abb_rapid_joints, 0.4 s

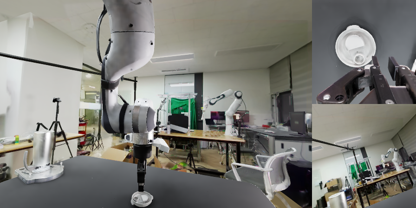R joints -44 40 33 -122 -42 149 -97, 545 -72 93, 0 0 -100, -89 -47 0, 19. Camera 94 -334 383, 91 41 7, 41 -91 2
MoveAbsJ [-43.7,40.4,33.0,-122.0,-42.4,149.3,-97.1], vmax, fine, tool0;
g_MoveTo 18.7;

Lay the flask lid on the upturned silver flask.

MoveAbsJ [-43.5,40.8,32.8,-121.4,-42.4,149.1,-97.1], vmax, fine, tool0;
g_MoveTo 19.2;
